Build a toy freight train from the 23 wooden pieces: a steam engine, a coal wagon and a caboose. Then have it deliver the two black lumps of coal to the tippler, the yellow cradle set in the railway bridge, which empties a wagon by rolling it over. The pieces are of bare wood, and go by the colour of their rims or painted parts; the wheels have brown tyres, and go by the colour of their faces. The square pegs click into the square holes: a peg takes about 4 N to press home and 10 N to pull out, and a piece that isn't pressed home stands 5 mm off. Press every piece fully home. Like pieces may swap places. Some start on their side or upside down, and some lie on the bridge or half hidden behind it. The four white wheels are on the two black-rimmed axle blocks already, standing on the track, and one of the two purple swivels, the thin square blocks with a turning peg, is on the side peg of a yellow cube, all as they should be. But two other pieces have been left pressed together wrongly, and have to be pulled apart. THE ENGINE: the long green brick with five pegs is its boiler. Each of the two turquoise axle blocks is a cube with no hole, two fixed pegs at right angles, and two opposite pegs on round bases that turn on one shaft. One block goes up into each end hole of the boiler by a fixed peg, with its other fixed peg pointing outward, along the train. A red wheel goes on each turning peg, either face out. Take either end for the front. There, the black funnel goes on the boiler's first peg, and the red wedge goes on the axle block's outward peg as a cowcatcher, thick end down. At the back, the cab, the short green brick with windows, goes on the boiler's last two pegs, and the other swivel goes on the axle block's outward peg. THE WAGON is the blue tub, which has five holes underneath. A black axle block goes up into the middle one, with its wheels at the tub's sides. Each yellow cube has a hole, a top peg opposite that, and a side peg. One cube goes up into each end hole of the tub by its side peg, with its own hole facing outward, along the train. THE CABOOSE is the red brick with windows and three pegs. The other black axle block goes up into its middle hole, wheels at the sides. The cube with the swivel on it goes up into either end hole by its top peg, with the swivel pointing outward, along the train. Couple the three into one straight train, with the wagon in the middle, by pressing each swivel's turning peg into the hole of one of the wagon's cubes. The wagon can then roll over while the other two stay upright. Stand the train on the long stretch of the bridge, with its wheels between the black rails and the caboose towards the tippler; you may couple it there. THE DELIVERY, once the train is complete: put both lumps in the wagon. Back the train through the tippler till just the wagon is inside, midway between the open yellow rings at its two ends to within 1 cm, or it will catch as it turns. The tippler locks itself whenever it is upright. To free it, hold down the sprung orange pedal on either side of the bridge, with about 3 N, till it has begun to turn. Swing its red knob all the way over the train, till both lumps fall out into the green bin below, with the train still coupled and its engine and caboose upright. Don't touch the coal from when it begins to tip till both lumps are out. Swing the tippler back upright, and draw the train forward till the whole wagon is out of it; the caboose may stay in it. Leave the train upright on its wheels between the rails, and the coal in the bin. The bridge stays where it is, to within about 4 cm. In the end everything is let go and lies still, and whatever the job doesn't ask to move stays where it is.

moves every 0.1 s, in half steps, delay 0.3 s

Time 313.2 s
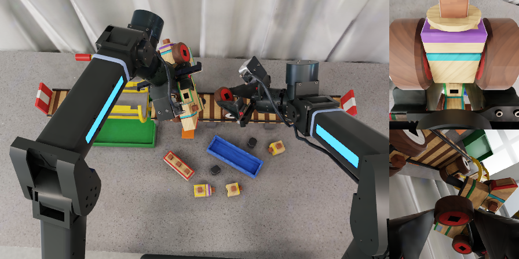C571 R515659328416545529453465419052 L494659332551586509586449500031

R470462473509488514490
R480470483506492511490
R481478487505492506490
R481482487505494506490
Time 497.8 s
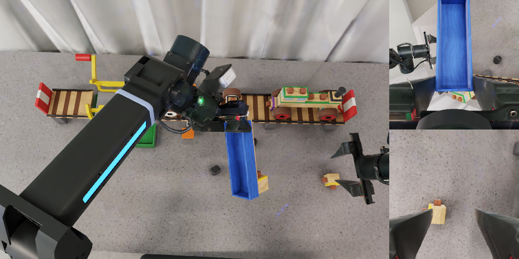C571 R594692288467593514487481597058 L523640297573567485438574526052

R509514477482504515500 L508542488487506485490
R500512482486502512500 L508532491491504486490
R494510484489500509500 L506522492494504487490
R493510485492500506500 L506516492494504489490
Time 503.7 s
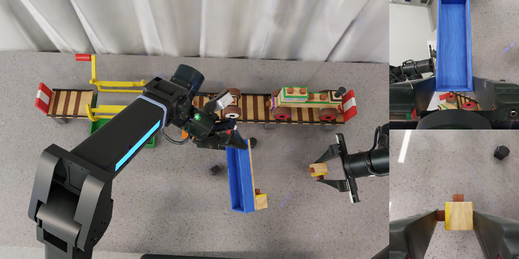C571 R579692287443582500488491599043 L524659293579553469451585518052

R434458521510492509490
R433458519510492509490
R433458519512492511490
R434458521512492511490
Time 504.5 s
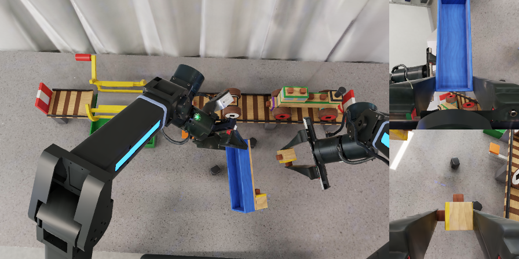C571 R554679293434575501477477595043 L524659293579553469451585518052

R459470513508496506490
R468476511507498505490
R474478509505498503490
R478480508505498503490
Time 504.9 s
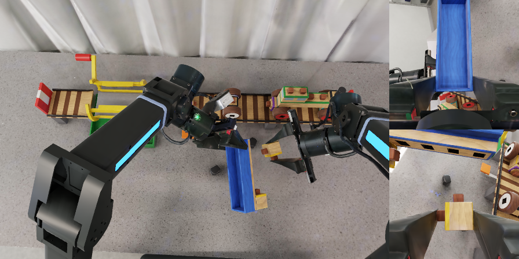C571 R545674295430572501473473592043 L524659293579553469451585518052

R481482508505498503490
R482484507
R484484506
R484484506
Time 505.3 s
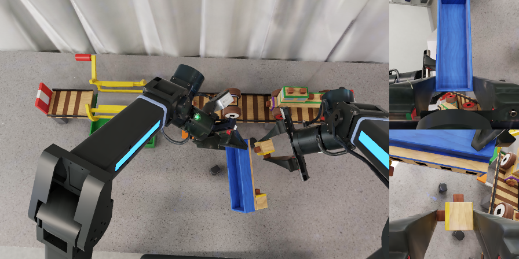C571 R539671296429570500472471591043 L524659293579553469451585518052

R483486504
R488488505
R494490505
R497492505
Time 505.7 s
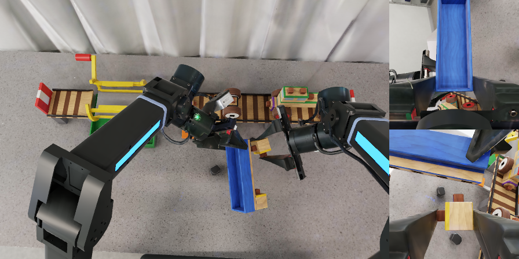C571 R537669296429570501471470591043 L524659293579553469451585518052

R497492505
R498492507
R498492504
R498494504
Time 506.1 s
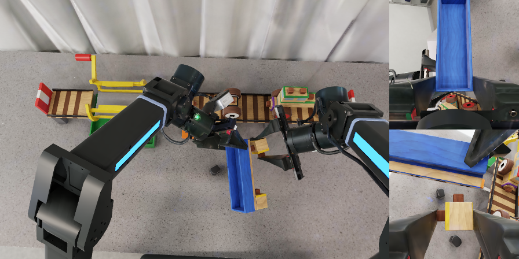C571 R536669296429570500472470591043 L524659293579553469451585518052

R498496504
hold
hold
hold
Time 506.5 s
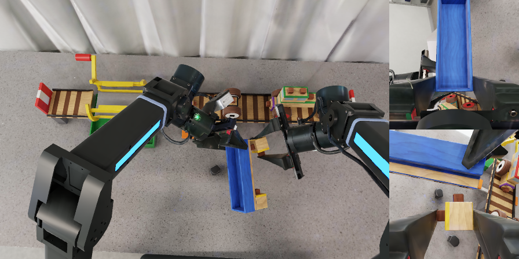C571 R536668296428570501472469591043 L524659293579553469451585518052

hold
R493496495502502499490
R486494493502504496490
R485492494
R490496498
R493496498
R493494498
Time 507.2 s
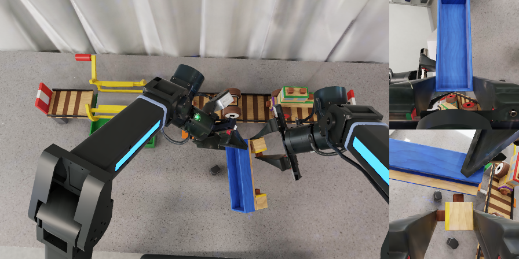C571 R534667296429570503473468591043 L524659293579553469451585518052

R494490502 L500502500
R494486505501498504490 L499504498498500501490
R494482508 L499506498
R496484508 L497508497
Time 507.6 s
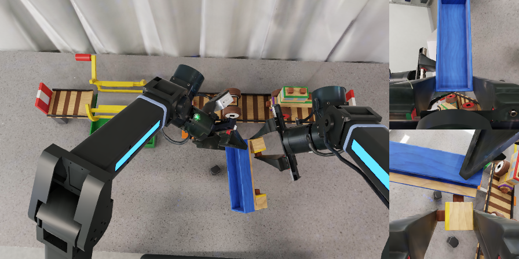C571 R533666296431572504473469591043 L524659293579553469451585518052

R498488507 L495512497
R499490506505500506490 L493514495498498507490
R497490505505500506490 L495516494496498508490
R494490505505500506490 L492516494496498508490
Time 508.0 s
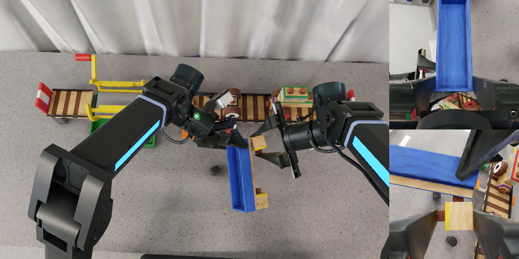C571 R534665297431572503473470591043 L525658294580551470452586518052

R490490503500502513490 L493514495496498508490
R488490502497506521490 L493512495498500507490
R485492497490512532490 L494508499499500506490
R482496494485516538490 L496506501
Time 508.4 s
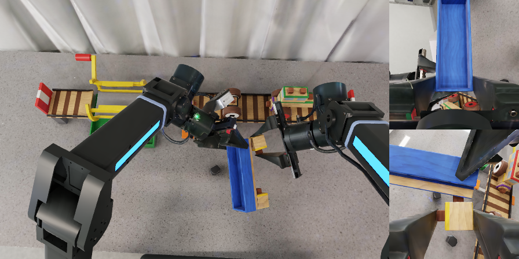C571 R534665296430572503473470591043 L525658294581551470453586518052

R479494494488514536490 L500504503
R479492494490510529490 L501500504503500500490
R475482495500504528490 L504500505
R471472496506500532490 L507500505505500496490
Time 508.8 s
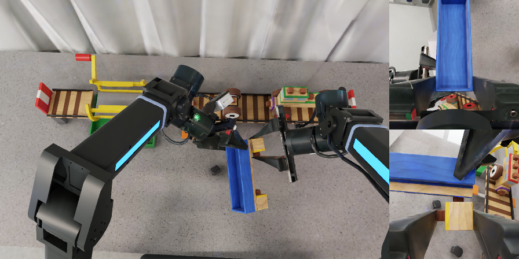C571 R532666295421561504484473595043 L524659293580552469451585517052

R472472495505498527490 L507498505
R469462494506494526490 L509494505503500495490
R464454494508490525490 L512494505503500495490
R462452492508488525490 L512494505505502496490
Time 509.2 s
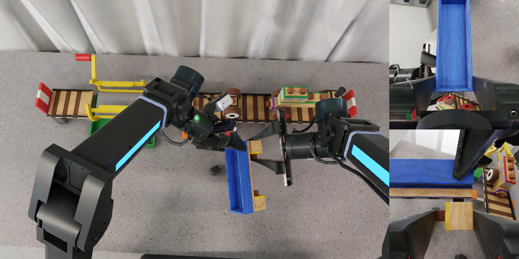C571 R531667295417555507491474596043 L524659293579553469450585518052

R461452491508488525490 L514494504505502496490
R457450489502488524490 L515496503505502496490
R454446489494490524490 L517498502506502495490
R450444487489490525490 L518498503506502495490
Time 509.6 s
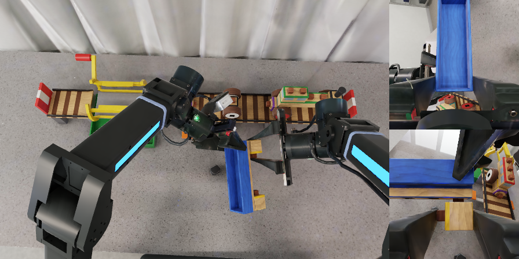C571 R531667295417555507491473596043 L524659293579553469450584518052

R454448486489494530490 L518500503506502495490
R456452485489498537490 L518504500507504496490
R457454486498496538490 L518506500509504498490
R456452487505492537490 L520504502509504498490
